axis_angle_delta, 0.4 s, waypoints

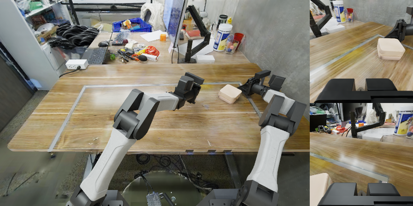R 627 -496 10, 86 43 -25, 44 -90 -6, 0. L 521 -189 46, 67 -65 -36, -70 -72 1, 0. Camera -74 30 620, 69 1 -72, -1 -100 -2

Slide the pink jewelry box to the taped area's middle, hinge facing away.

right position: 0.5 1.3 1.1; rotation: -0.34 -0.78 0.53 2.9
left position: 0.0 0.3 0.1; rotation: -0.12 0.76 -0.64 0.1
